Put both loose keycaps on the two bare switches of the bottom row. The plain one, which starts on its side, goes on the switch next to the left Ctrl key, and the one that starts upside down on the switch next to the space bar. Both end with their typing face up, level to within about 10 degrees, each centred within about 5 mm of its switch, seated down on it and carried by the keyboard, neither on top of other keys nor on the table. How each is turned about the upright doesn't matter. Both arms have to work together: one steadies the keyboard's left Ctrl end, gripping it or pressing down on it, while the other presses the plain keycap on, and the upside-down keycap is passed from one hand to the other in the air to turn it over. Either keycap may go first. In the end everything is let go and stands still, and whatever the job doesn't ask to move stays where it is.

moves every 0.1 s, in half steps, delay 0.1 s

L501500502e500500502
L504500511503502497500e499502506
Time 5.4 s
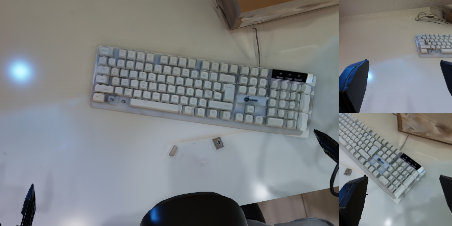C581 R570693279452557566581500559080e584690213 L434699253517526595599498483080e463707192

L509500523506504493500e498504510
L516498535509508490500e496508516
L524498547512510484500e493510521
L531496559513512480500e492510527
L539494569513516478500e490512533
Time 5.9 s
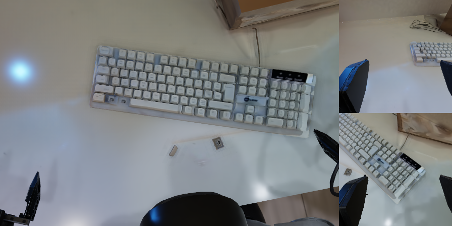C581 R570693279452557566581500559080e584690213 L437699260522519596597492479080e462708195

L549492577514520477500e491512539
L561492582512522474500e489512545
L574490585511526472500e493512548
L588488587509528471500e492510552
L603486584505532472500e491508555
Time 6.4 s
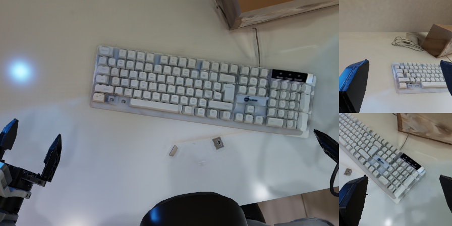C581 R570693279452557566581500559080e584690213 L448696277537504593591478464080e460711205

L617484579500536475500e492506560
L631484572497540479500e491502564
L641486562492542484500e493498564
L653490549488544489500e495496565
L661494534487546495500e496492567
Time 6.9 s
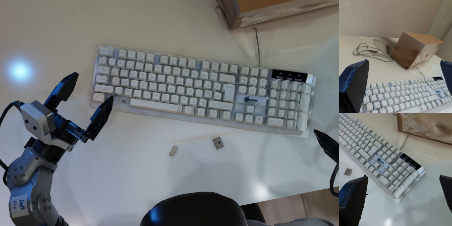C581 R570693279452557566581500559080e584690213 L474693293560497580574464443080e458712218

L663504516483546502500e499488566
L663512499481546510500e501484566
L658520482481546518500e501480564
L648532467481544526500e502478562
L632544455484542533500e502474560
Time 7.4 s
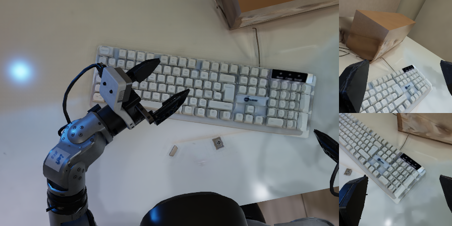C581 R570693279452557566581500559080e584690213 L507694295582510557556460427080e458709232

L616554445486540540500e505472557
L596560441489536545500e506470555
L576568438490534549500e506468553
L556572439494530552500e507468547
L536574445498526553500e508468543
